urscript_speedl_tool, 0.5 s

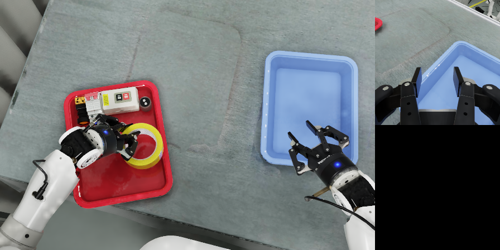R 266 1062 272, -41 47 78, 85 -10 51, 47. L -141 1150 295, 47 79 40, -65 0 76, 24. Camera 1237, 0 97 26, 100 0 0

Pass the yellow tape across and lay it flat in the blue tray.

speedl(in_tool([0.023, -0.035, 0.054, 0.04, -0.19, 0.05]), a=5) # right
rq_move(122) # right
speedl(in_tool([-0.101, -0.059, 0.056, 0.00, 0.00, 0.00]), a=5) # left
rq_move(255) # left
